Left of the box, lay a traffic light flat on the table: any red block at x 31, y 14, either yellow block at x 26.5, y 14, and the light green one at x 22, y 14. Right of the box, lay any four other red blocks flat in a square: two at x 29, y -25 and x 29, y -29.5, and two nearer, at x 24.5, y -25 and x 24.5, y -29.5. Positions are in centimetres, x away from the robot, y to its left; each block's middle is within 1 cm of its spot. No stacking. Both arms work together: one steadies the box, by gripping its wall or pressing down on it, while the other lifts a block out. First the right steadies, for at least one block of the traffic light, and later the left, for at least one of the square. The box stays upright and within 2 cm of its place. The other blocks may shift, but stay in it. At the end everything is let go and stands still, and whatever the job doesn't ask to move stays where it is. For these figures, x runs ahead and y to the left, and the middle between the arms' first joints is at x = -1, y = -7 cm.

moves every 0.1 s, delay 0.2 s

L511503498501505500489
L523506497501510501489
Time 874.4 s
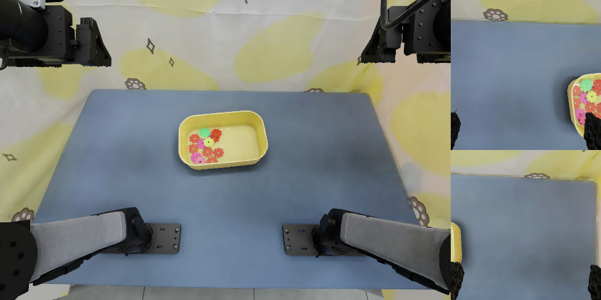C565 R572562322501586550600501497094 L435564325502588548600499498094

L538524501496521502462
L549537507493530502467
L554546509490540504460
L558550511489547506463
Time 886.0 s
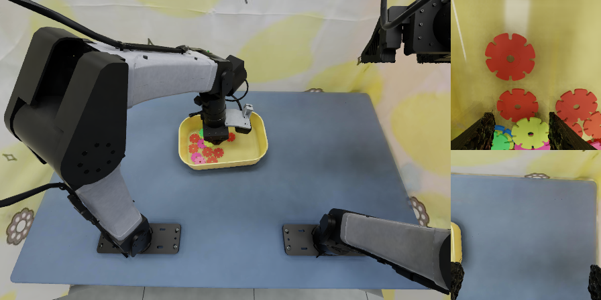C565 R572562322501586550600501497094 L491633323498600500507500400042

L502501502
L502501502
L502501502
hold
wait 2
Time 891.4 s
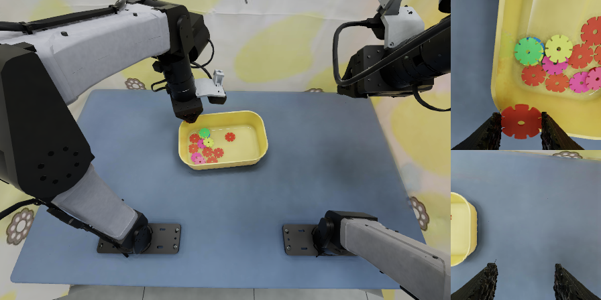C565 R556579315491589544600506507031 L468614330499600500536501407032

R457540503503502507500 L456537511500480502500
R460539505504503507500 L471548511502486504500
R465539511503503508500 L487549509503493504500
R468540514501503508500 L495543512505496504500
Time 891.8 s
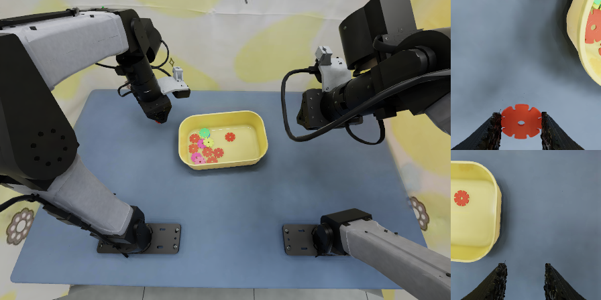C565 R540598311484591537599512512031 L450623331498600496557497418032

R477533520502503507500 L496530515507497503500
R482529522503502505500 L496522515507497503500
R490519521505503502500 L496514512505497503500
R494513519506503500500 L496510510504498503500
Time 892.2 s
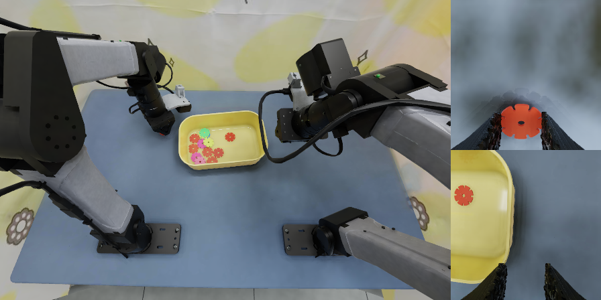C565 R534611314482592535598515510031 L450635331498600496558498419032

R496506515505502500500 L499506507503499501500
R499504510504502500500 L502506505502501498500
R500502506503502500500 L502503504
R500502504 L501501504
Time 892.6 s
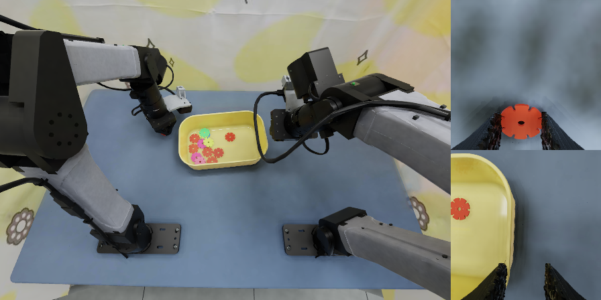C565 R533614317481590538598516510031 L450636332498600497558499419032

R501502503 L502501504
R501501502 L502501505
R501502502 L502501506
R501502502 L502501506
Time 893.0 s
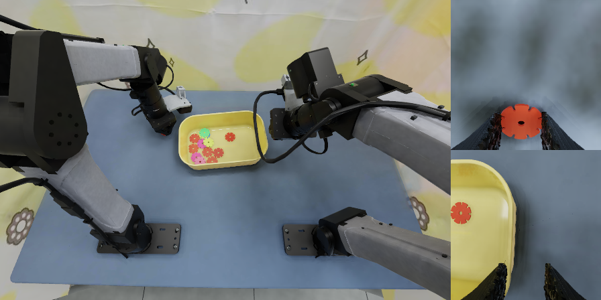C565 R532614318481590539598517510031 L450636332498600497558499419032

R501502502 L502501506
R501502502 L502501506
R501502501 L502501506
R501502501 L502501506
R501502501 L502501506
L502501506
L502501505
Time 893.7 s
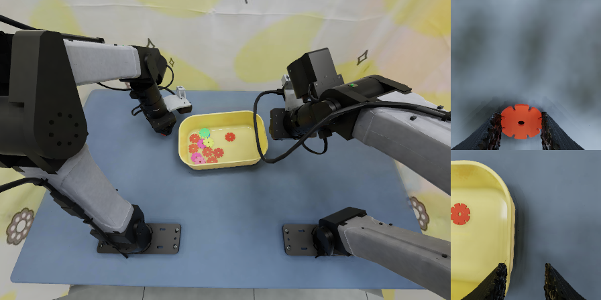C565 R533614318481590540598516509031 L450636332498600497558499419032

L502501504
L502501504
L501501504
L501501504
L501501504
L502501504
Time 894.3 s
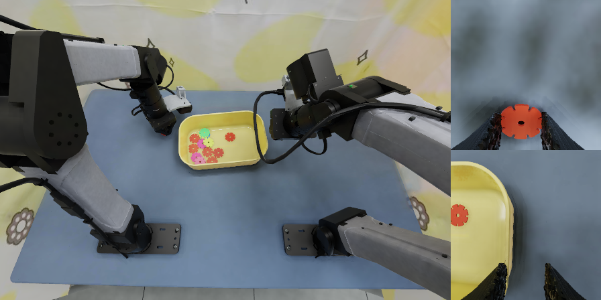C565 R533614318482590540598516509031 L450636332498600497558499419032

L502501504
L502501504
L501501504
L501501504
R495506503 L505502506503499499500
R490511505 L509502508504499499500
R487516508 L508502508504498499500
R487517510499501500500 L507502508504498499500
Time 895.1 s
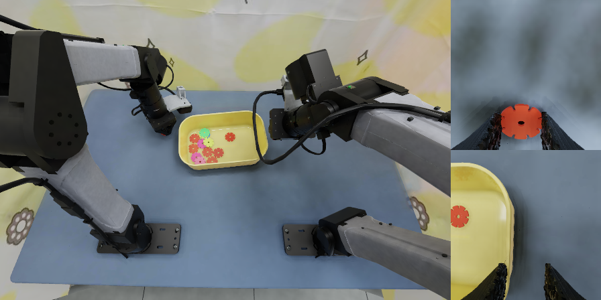C565 R531616319482590540598516509031 L450636332498600497558499418032

R489514511 L507502508504499499514
R491511511 L507502508504499499509
R494508510 L506502506503499499500
R497507508 L503502500
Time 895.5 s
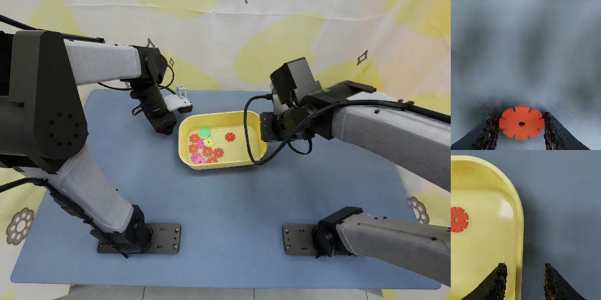C565 R528621320482591538598515509031 L451637334499600501558501418043

R498506506 L498496499500498503500
R499505504 L494489499501498505500
R499503503501500500495 L490473499501499505500
R500502502500500499495 L485458500502500505500
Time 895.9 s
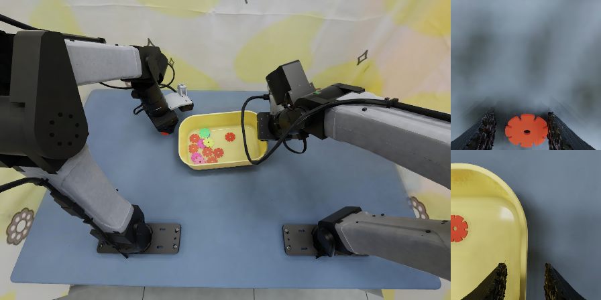C565 R527623322482590539598516508031 L452637335499600501558501418041

R499496501502500500494 L487436499501506503500
R499491501504500501494 L490419497501514501500
R499491501503500501494 L511422483500526501500
R500491501503500502494 L534433466497536502500
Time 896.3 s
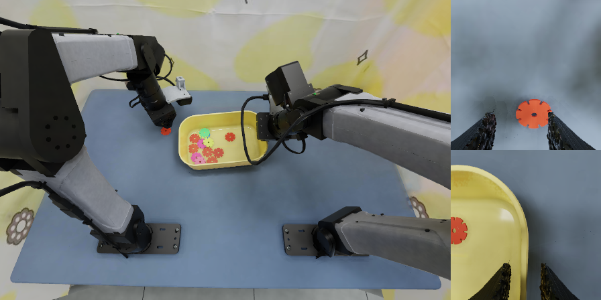C565 R527624322482590540598515509022 L451625338500600504553504416041

R500496501501500501494 L556463452495543503500
R501502500499500500494 L569484451495547503500
R501502500499500500494 L566502454495543503500
R501501500499500500495 L559513456493539504500
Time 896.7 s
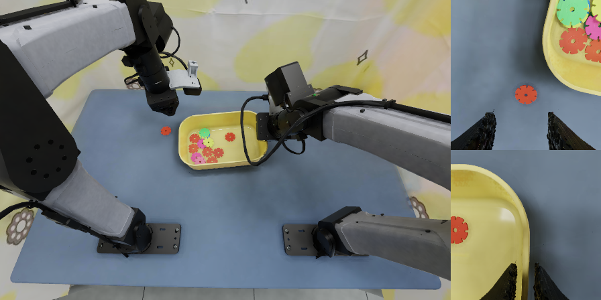C565 R527623322482590540598515509014 L467612332501600506515506401041

R501501500499500500495 L544520465495530504500
R501501500499500500495 L535527475497524503500
R501501500499500500495 L516534485498514502500
L506535494499507501500
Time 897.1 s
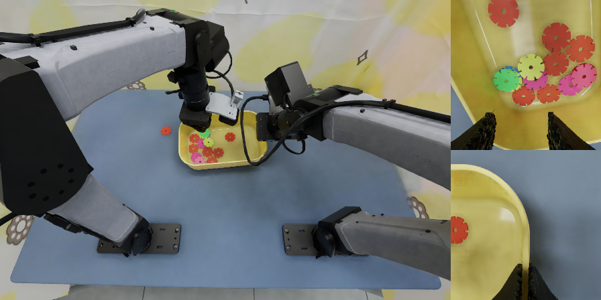C565 R526623322482590540598515509003 L485617320500600501478501403041

L499527501501501501500
L497520505
R500501500499500500507 L497510504
L496504502
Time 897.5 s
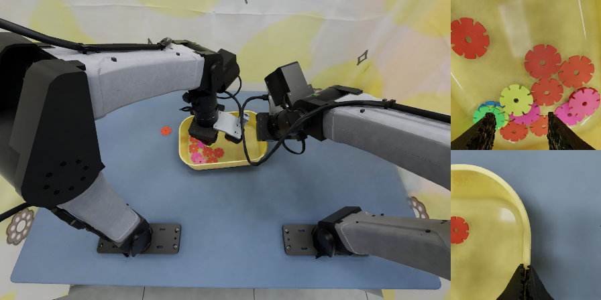C565 R526623322482590540598515509003 L487628319499600499472499404041

L496501500
L495500498
L494500497
L494500497
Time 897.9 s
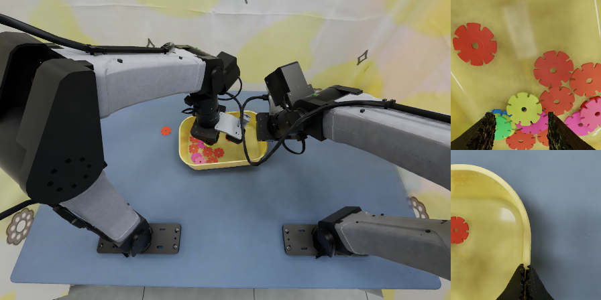C565 R526623322482590540598515509003 L488629320501600501472501404041

L494501497
L494500497
L494500497
L493500496
L493500496
R500501498 L493500496
R500501498 L494501496
L492505496
R500501499 L492510497
L493511498
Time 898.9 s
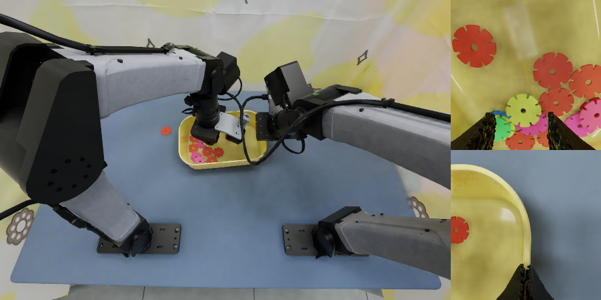C565 R526623323482590540598516509003 L488629320500600501472501404041

L494510500
L495507501
L495505501
L495503500
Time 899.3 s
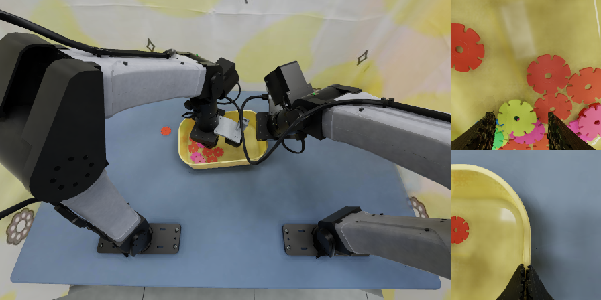C565 R526623323482590540598516509003 L487632319500600500472500404041

L495502500
L494502499
L494502499
L494501499
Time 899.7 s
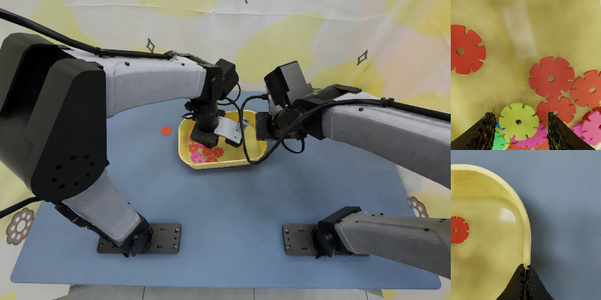C565 R526623323482590540598516509003 L487633319500600500472501404041

L494501499
L494501499
L494501499
L494501499
L494501499
L495501499
L495501499
L496501498
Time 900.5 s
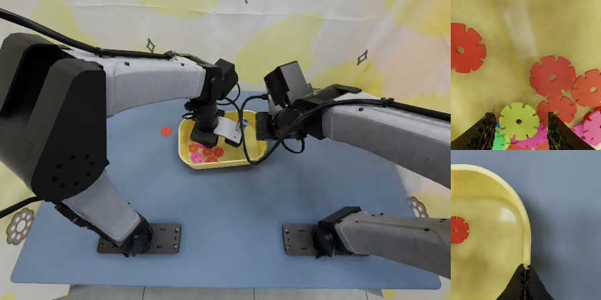C565 R526623323482590540598516509003 L487633320500600500472501404041

L496500498
L496500499
L497500499
L497500499
L497500499
L497500499
L497500499
L497500499
L497500499
L498500498
L498500498
